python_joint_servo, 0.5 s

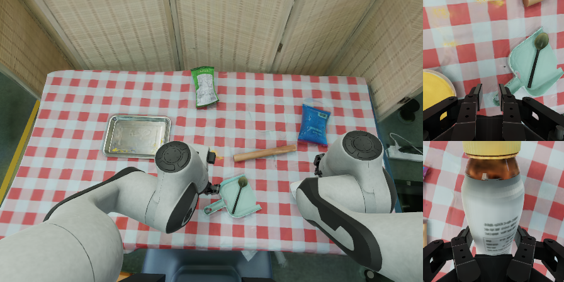R joints 1 -1 -16 -152 -24 151 36, 410 -375 116, -1 -19 -98, -96 -26 6, 58. L joints 14 1 -47 -151 -14 155 -55, 373 6 112, -1 -14 -99, -17 -98 14, 24. Camera 231 -25 878, 37 1 -93, 4 -100 1
right.servo_j([0.019, -0.018, -0.276, -2.652, -0.411, 2.641, 0.620])
right.gripper.move(0.058)
left.servo_j([0.253, 0.026, -0.813, -2.628, -0.236, 2.702, -0.956])
left.gripper.move(0.024)

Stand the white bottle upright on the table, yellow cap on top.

right.servo_j([0.089, 0.003, -0.142, -2.645, -1.184, 2.385, 1.544])
right.gripper.move(0.018)
left.servo_j([0.320, -0.147, -0.658, -2.769, -0.714, 2.622, -0.425])
left.gripper.move(0.029)
